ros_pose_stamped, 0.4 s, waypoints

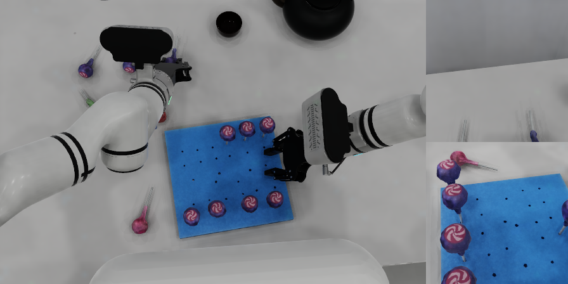R 317 -101 24, 6 58 -81, 100 -10 1, 31. L 516 62 37, 68 -14 -72, -17 -98 3, 23. Camera 103 20 774, 33 -3 -94, -8 -100 0
right_pose: {position: {x: 0.3167, y: -0.1011, z: 0.0243}, orientation: {x: -0.704, y: -0.640, z: -0.230, w: 0.205}}
right_gripper: {position: 0.0310}
left_pose: {position: {x: 0.5164, y: 0.0621, z: 0.0369}, orientation: {x: 0.925, y: -0.074, z: 0.371, w: 0.048}}
left_gripper: {position: 0.0230}

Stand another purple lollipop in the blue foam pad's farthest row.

right_pose: {position: {x: 0.3146, y: -0.1038, z: 0.0213}, orientation: {x: -0.705, y: -0.641, z: -0.225, w: 0.203}}
right_gripper: {position: 0.0306}
left_pose: {position: {x: 0.4670, y: 0.0674, z: 0.0895}, orientation: {x: 0.945, y: 0.142, z: 0.226, w: 0.187}}
left_gripper: {position: 0.0122}
